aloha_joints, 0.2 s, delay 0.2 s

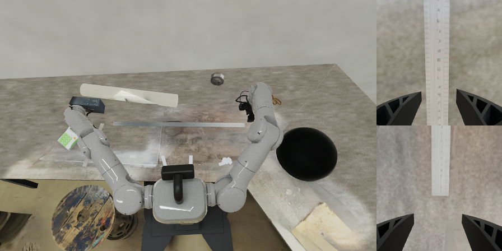R joints -138 59 91 -64 62 -9 65, 481 -428 123, 0 0 -100, 100 -6 0, 50. L joints 160 56 -73 -41 66 -32 60, 450 563 29, 0 1 -100, 23 97 1, 46. Camera -140 -47 1257, 46 0 -89, -4 -100 -2
[2.801, 0.975, -1.267, -0.709, 1.154, -0.559, 1.050, 0.51, -2.415, 1.023, 1.596, -1.122, 1.076, -0.151, 1.138, 0.56]

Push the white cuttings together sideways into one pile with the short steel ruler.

[2.834, 0.970, -1.286, -0.709, 1.137, -0.551, 1.023, 0.50, -2.414, 1.023, 1.596, -1.122, 1.077, -0.151, 1.138, 0.56]
